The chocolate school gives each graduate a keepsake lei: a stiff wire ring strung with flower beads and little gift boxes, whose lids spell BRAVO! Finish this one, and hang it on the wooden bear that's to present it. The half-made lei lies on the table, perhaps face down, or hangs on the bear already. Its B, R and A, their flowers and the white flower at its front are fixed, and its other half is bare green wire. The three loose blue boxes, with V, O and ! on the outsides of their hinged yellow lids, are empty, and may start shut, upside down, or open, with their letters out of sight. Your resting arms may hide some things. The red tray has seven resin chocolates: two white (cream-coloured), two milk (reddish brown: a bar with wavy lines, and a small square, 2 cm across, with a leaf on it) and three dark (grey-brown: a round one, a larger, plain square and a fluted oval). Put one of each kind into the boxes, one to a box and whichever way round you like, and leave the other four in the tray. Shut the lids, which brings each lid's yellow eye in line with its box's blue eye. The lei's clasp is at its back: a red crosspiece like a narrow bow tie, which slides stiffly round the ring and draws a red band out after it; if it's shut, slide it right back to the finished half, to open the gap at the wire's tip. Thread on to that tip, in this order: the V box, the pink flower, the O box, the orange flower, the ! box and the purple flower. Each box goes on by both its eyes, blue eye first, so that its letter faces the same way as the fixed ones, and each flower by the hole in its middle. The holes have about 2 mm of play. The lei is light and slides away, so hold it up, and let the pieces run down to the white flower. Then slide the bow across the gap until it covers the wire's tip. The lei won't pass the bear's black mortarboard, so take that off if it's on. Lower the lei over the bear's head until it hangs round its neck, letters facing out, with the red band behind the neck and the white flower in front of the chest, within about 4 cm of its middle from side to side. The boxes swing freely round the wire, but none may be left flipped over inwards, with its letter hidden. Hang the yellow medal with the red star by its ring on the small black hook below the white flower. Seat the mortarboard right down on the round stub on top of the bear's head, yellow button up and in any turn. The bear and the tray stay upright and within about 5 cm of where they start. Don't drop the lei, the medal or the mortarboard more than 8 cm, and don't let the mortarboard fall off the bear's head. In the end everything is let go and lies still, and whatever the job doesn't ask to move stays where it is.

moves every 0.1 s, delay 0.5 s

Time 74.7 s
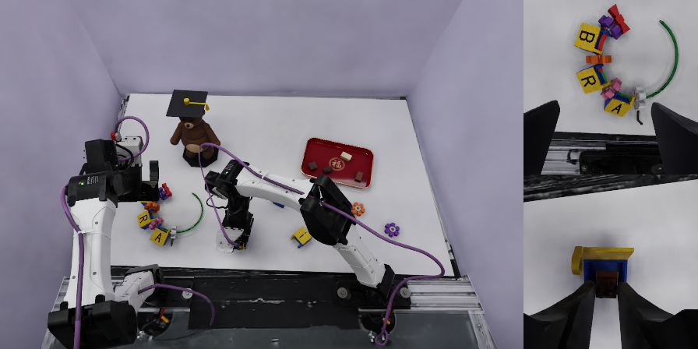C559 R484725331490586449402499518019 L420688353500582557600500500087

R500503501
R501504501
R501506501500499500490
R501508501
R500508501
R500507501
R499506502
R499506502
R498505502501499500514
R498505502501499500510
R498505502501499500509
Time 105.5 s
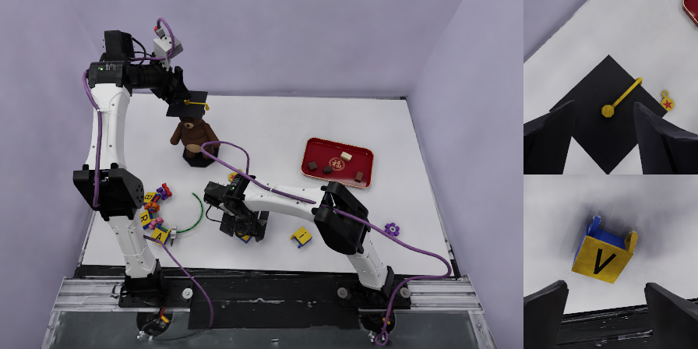C559 R489725336506599515597498478069 L449658419566550555565499424054

R500503500
R501503500
R501504499
R502505499
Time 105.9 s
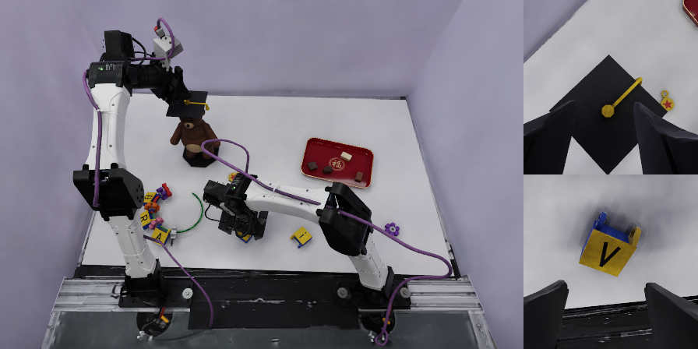C559 R488723336504598518598500478069 L449658419566550555565499424054

R502505499
R501505500
R501504500
R501502500
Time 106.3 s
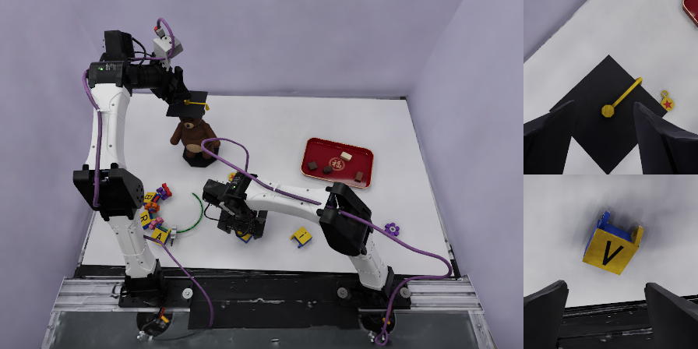C559 R488722336503598518598501478069 L449658419566550555565499424054

hold
hold
L499503500
L499506499
